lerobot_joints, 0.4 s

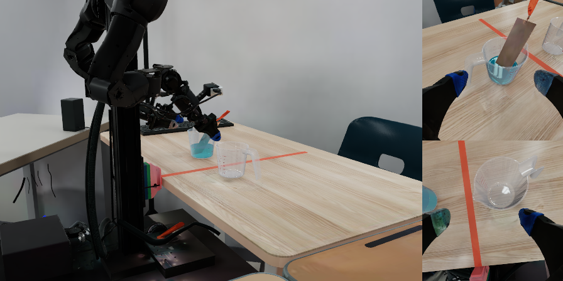R joints -24 3 -29 115 -2 -36 -47, 223 -64 125, 64 0 -77, -14 -98 -12, 91. L joints 17 -54 35 79 -32 -11 -36, 235 181 108, 77 -55 -31, -58 -82 1, 91. Camera -338 -1091 387, 46 85 -24, 88 -48 0
{"right_j1.pos": -23.7, "right_j2.pos": 3.0, "right_j3.pos": -29.4, "right_j4.pos": 114.5, "right_j5.pos": -1.7, "right_j6.pos": -35.8, "right_j7.pos": -47.2, "right_grip.pos": 99, "left_j1.pos": 17.0, "left_j2.pos": -53.8, "left_j3.pos": 35.4, "left_j4.pos": 78.8, "left_j5.pos": -31.9, "left_j6.pos": -10.6, "left_j7.pos": -36.2, "left_grip.pos": 99}

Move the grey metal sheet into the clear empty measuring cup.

{"right_j1.pos": -22.7, "right_j2.pos": 0.9, "right_j3.pos": -23.6, "right_j4.pos": 115.5, "right_j5.pos": 22.4, "right_j6.pos": -23.1, "right_j7.pos": -34.5, "right_grip.pos": 75, "left_j1.pos": 17.0, "left_j2.pos": -62.3, "left_j3.pos": 34.7, "left_j4.pos": 77.1, "left_j5.pos": -29.4, "left_j6.pos": -21.1, "left_j7.pos": -46.9, "left_grip.pos": 100}
